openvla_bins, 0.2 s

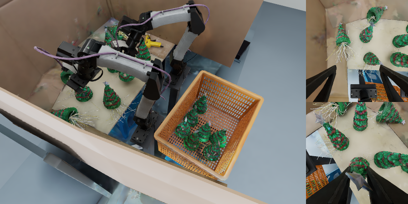R -167 -239 1058, -52 66 54, -45 -75 48, 32. L -309 -87 844, -39 30 87, 45 -76 47, 90. Camera 968, 0 -53 -85

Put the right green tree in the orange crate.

125 126 124 128 124 129 0 128 128 128 128 128 128 255
